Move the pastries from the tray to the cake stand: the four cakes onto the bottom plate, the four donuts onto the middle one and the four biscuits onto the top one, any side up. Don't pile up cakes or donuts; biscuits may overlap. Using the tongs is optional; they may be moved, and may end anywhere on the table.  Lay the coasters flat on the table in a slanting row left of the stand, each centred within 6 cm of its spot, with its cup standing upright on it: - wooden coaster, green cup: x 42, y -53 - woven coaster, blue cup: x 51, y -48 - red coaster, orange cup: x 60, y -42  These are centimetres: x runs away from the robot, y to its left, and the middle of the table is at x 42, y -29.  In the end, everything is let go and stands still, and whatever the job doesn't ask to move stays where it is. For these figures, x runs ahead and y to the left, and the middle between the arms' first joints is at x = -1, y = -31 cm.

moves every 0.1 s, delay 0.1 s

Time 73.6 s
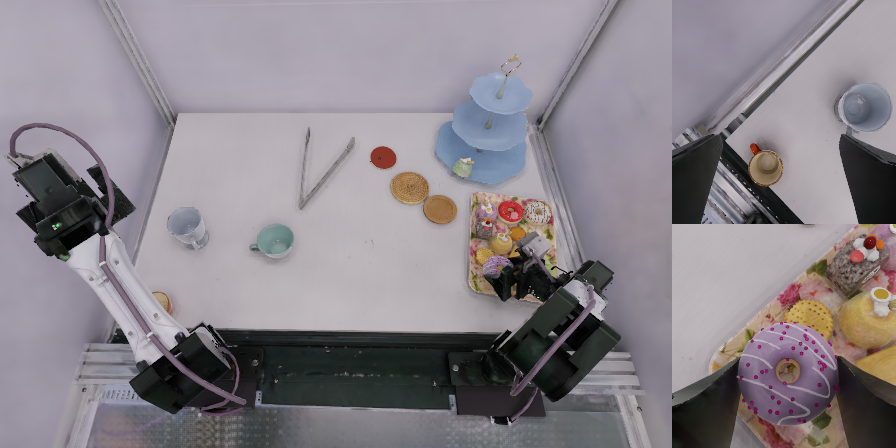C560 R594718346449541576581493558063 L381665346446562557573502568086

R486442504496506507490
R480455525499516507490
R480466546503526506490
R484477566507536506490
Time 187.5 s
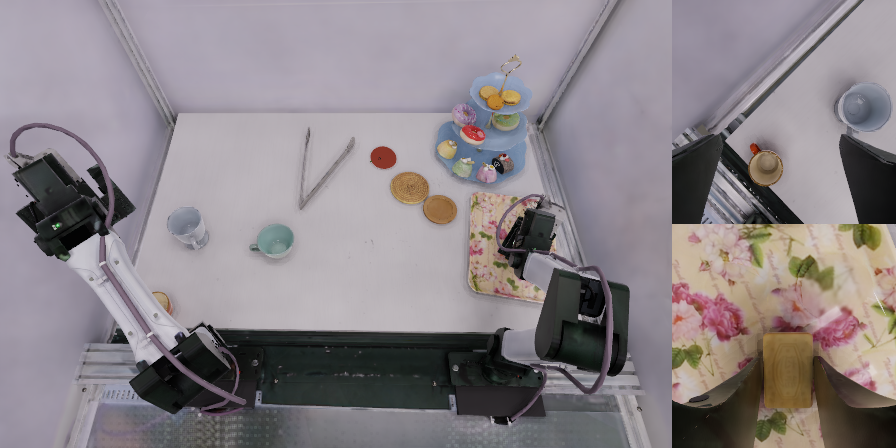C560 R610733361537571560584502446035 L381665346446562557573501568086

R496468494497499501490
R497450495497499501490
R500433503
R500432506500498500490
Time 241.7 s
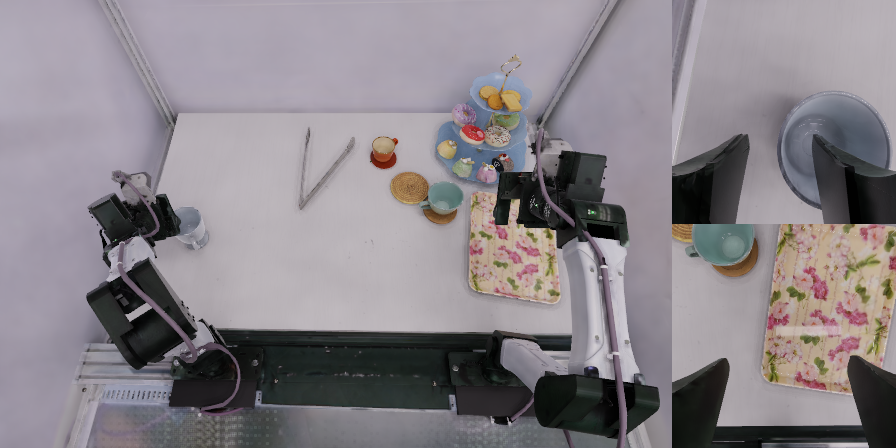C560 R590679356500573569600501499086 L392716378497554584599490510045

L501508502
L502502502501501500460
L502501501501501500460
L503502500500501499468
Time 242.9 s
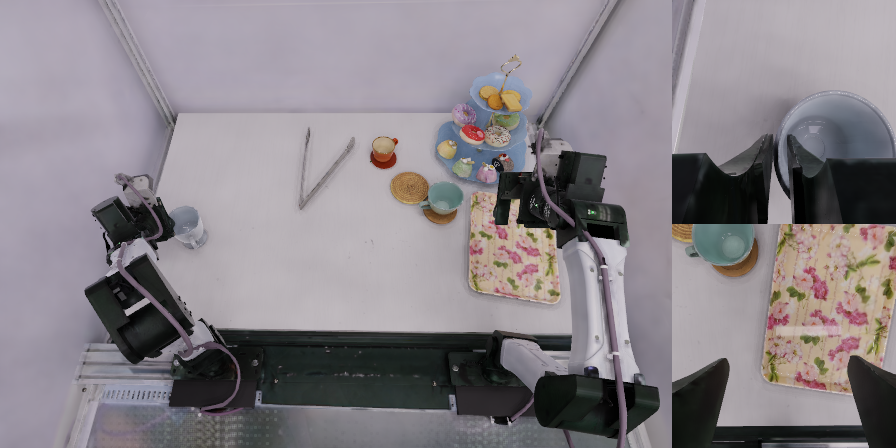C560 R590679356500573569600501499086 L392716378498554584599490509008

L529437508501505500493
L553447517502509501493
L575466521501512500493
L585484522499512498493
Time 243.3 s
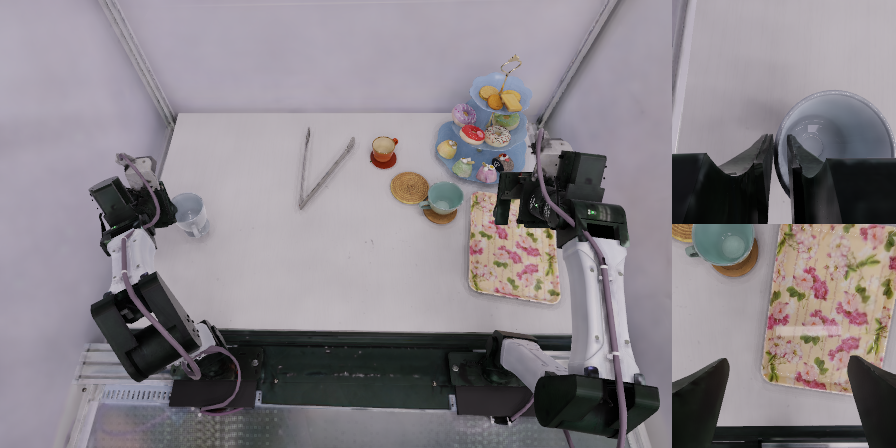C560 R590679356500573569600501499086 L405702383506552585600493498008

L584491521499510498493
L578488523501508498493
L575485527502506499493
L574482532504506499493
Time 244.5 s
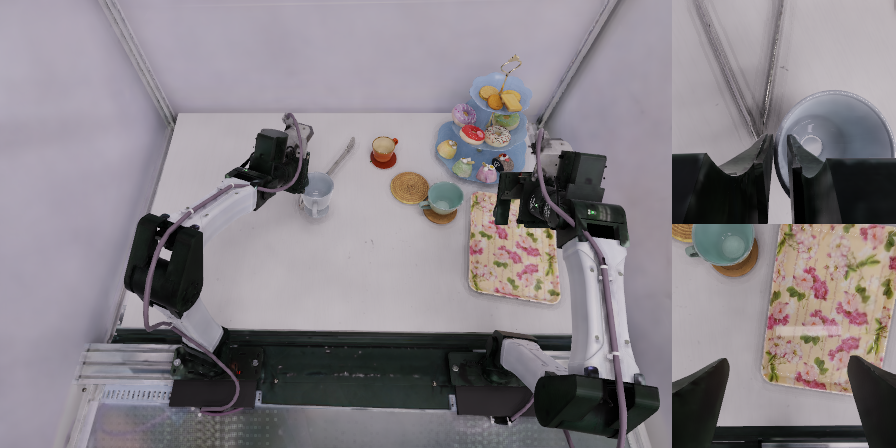C560 R590679356500573569600501499086 L485705403543559568587492452008

L587473534507510495493
L587475530505510496493
L586478527503511496493
L586479525502512497493
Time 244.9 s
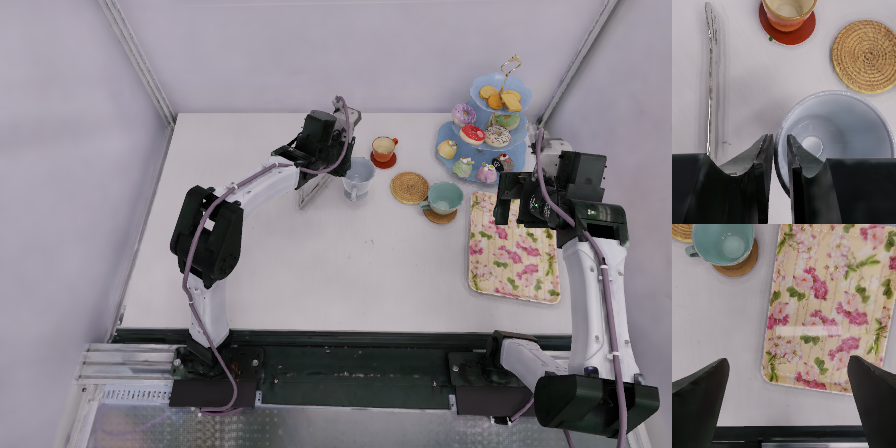C560 R590679356500573569600501499086 L512703414553556564580492440008

L586480523502513497493
L575488519501512497493
L564497515500510498493
L540509508499507499493
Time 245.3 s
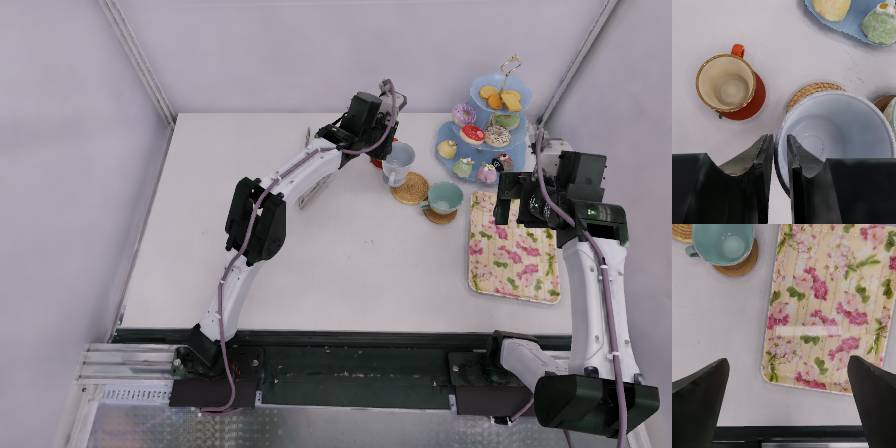C560 R590679356500573569600501499086 L537703424562553558572491431008

L523515505499504500493
L509515499
L506504499
L508488500504501496493
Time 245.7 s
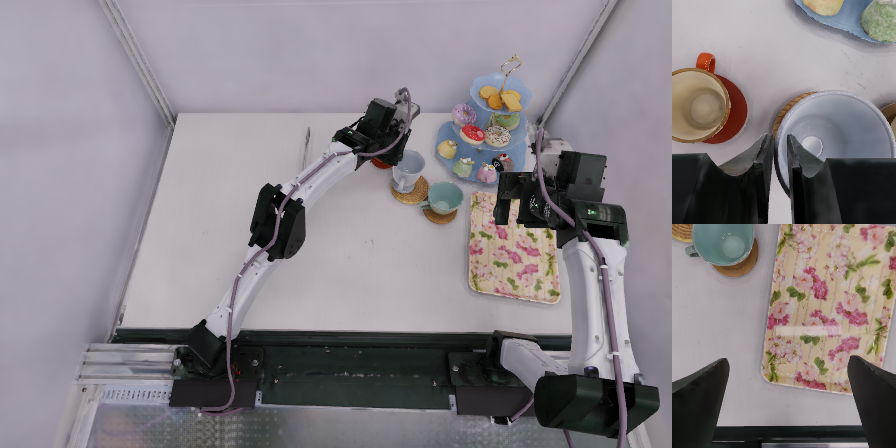C560 R590679356500573569600501499086 L541715425561558554570491430008

L507483500504501496493
L505483499503500497493
L503483498502500498493
L503483497
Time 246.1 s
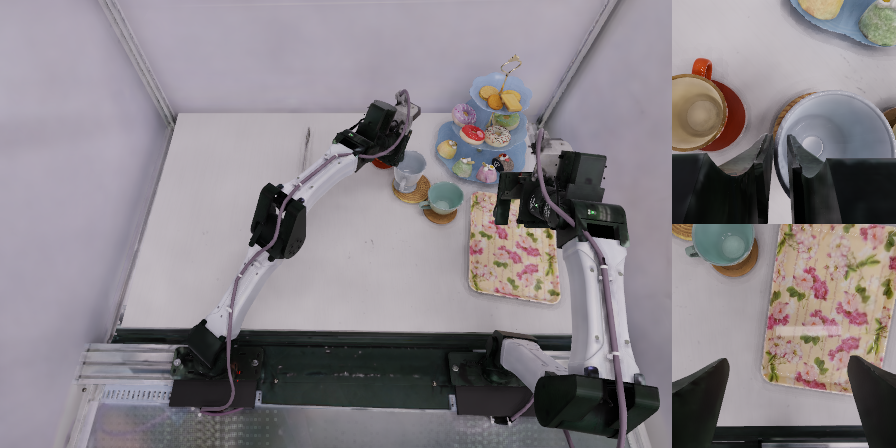C560 R590679356500573569600501499086 L542715426563556554570490429008

L503482497502500498493
L503483498
L503483497
L503483497502500498493
L503483497502500498493
L503483498
L503483498
L503483497
L503483497
L503483497
L503483498
L503483498
L503483498
L503483497
L503483497
L503483497
L503483497
L503483497
L503483498
L503484498
L503484498502500498529
L503484498502500498529
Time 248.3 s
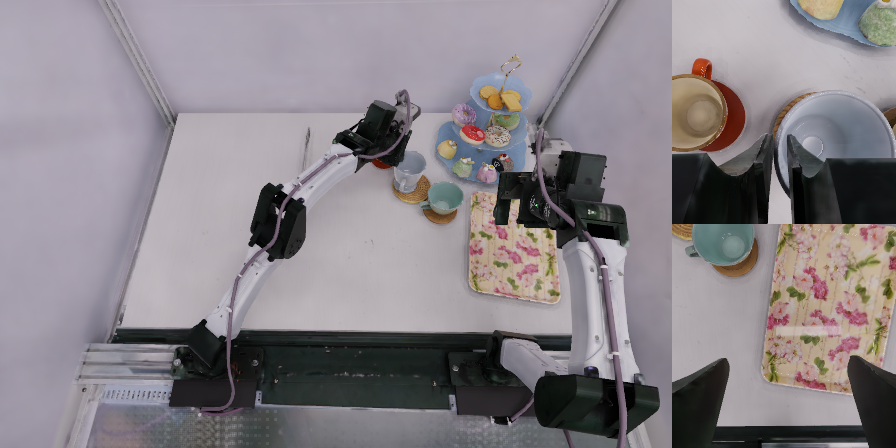C560 R590679356500573569600501499086 L542715426563556554570490429010

L503484498502500498526
L503485498
L503487498
L503489498
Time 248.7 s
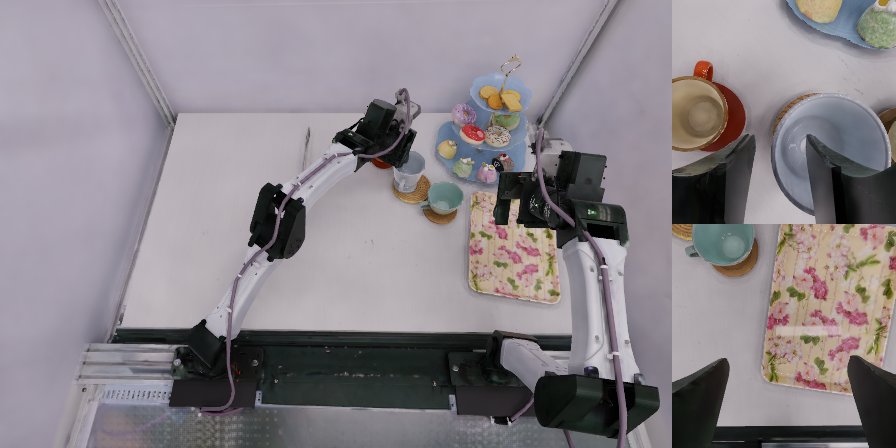C560 R590679356500573569600501499086 L542713426563555555570491429036

L502492499
L502494499
L502494499
L502494499
L502494499
L500481497
L499468496
L488458485
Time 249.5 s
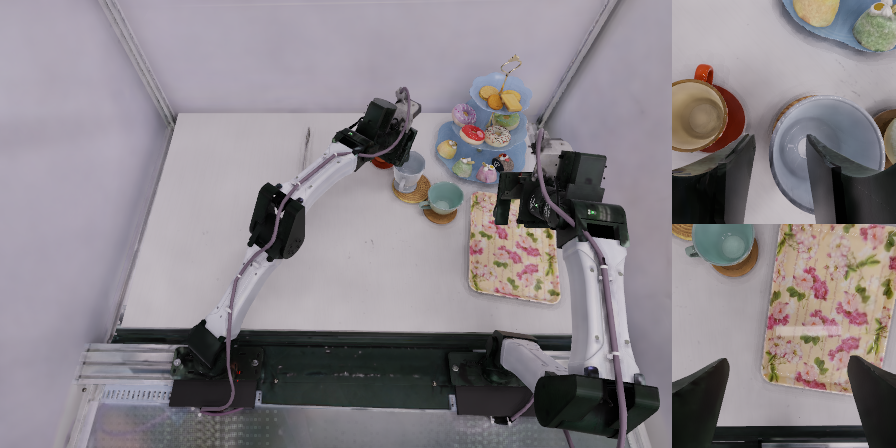C560 R590679356500573569600501499086 L542711425564554555569491429036

L478451474
L461458458
L455454455501499499500
L446458460504495499540
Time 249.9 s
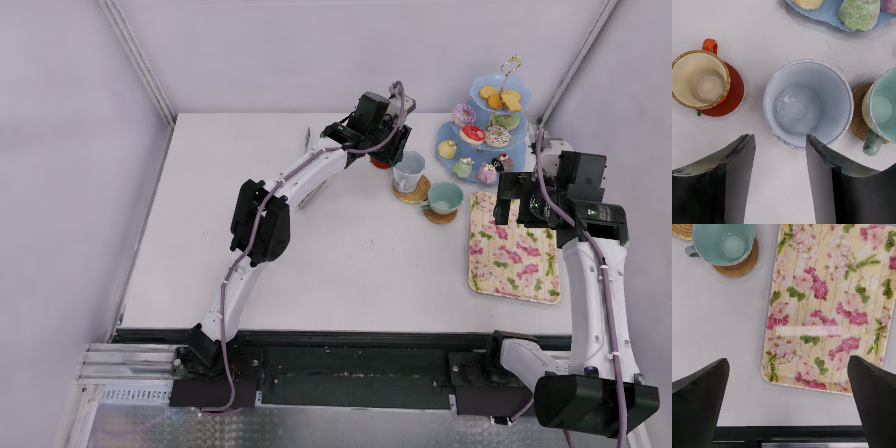C560 R590679356500573569600501499086 L532699413563557553570490429036

L439466467504492499540
L431479473503488502540
L423488479502484504513
L417491483502481505508
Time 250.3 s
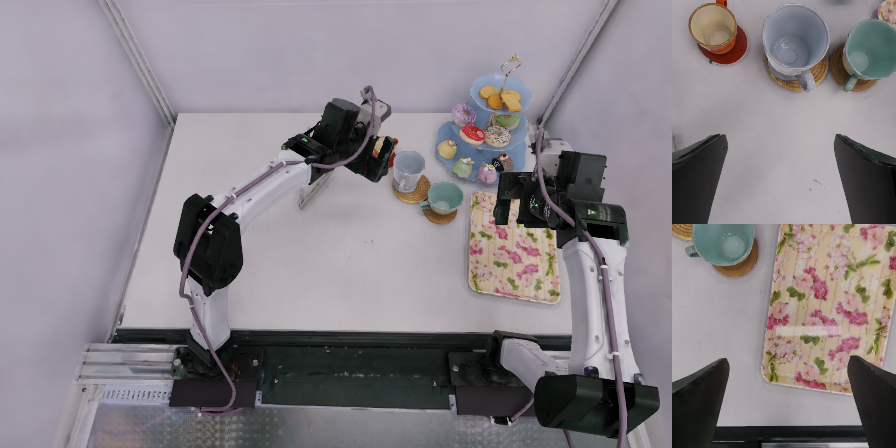C560 R590679356500573569600501499086 L515687398561555558573492432086

L415493482501480506500
L415493480501479506500
L415494478500479506500
L414500474497479508500
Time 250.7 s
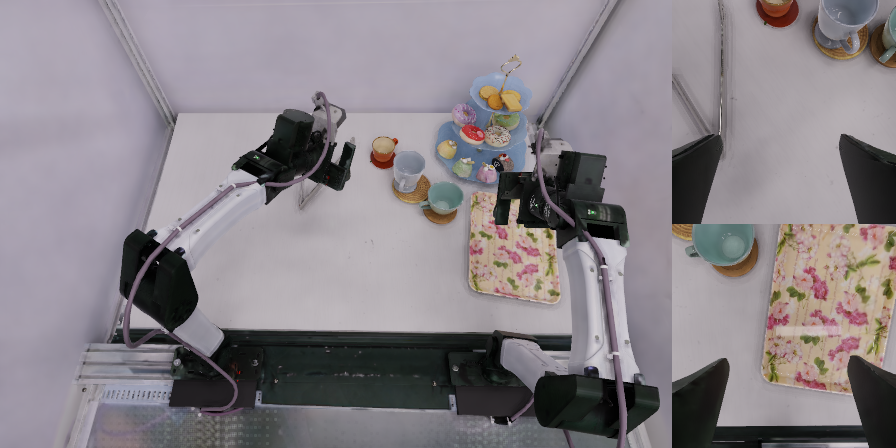C560 R590679356500573569600501499086 L490680390549552570583497444086

L413504472495479508500
L437511481494485508500
L462517490493490507500
L483523498492495506500
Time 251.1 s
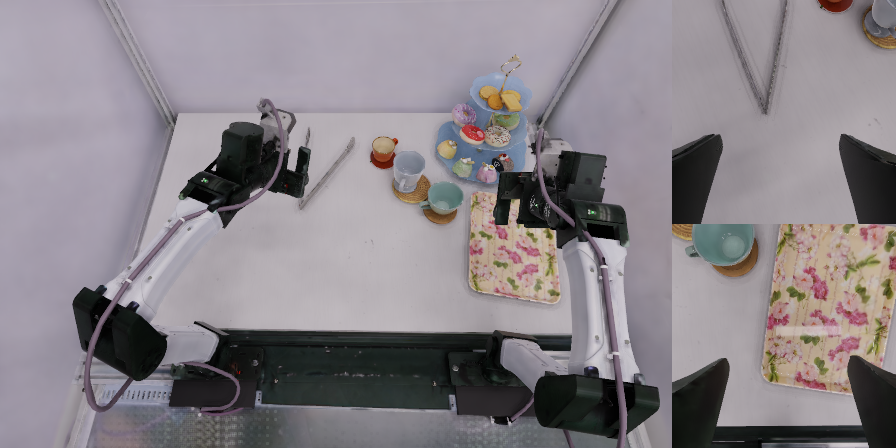C560 R590679356500573569600501499086 L470673383537549579591499458086

L491527501491497506500
L492526502491497506500
L493524502492497506500
L494524503492497506500
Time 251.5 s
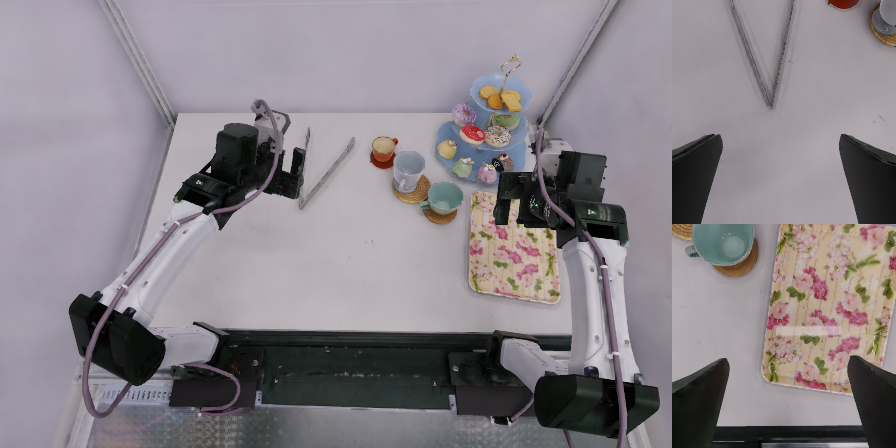C560 R590679356500573569600501499086 L470674382536551578591499458086

L493523504493497505500
L493522504493497505500
L493522504493497505500
L493522504493497505500
L494522504493497505500
L494522504493497505500
L494522504493497505500
L493522504493497505500
L493522504493497505500
L494519503494497505500
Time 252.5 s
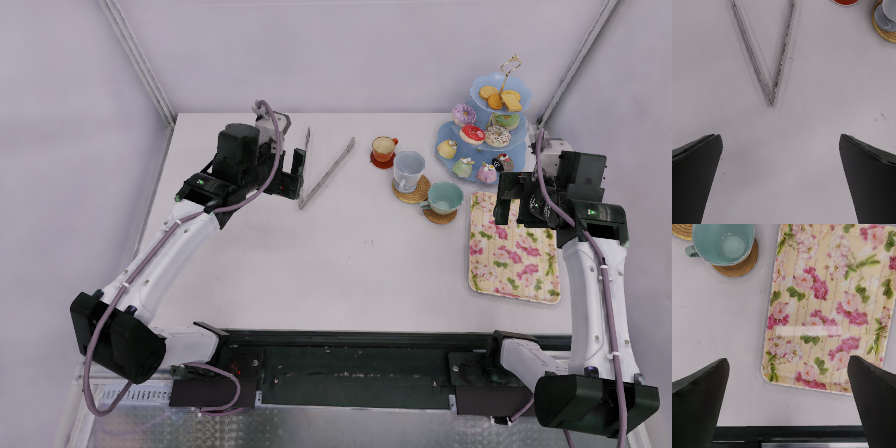C560 R590679356500573569600501499086 L469677383535553577591499459086

L495514502495498504500
L495512502496498504500
L494512502496498503500
L495512502496498503500
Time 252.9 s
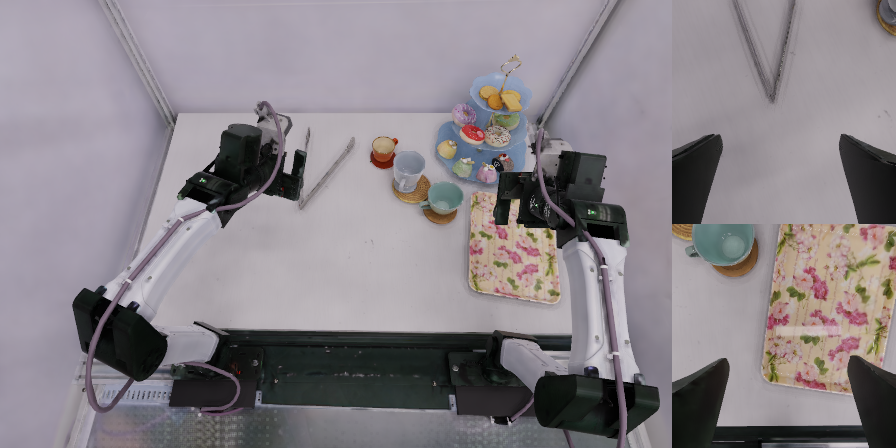C560 R590679356500573569600501499086 L469678383534555576591500459086

L495512502496498503500
L496511502497498503500
L495512502496498503500
L495512502496498503500
L495512502496498503500
L496512502496498503500
L496512502496498503500
L495512502496498503500
L495512502496498503500
L495512502496498503500
L495512502496498503500
L495512502496498503500
L496510502497498503500
L497508501498499503500
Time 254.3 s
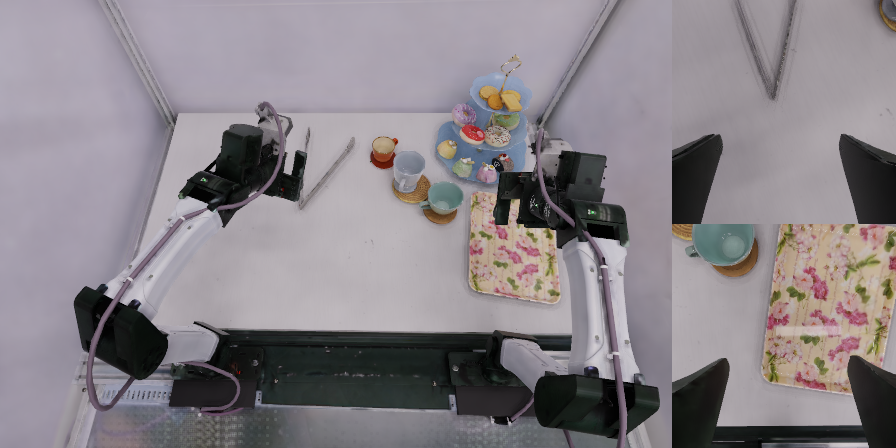C560 R590679356500573569600501499086 L469678383534555576591500459086

done
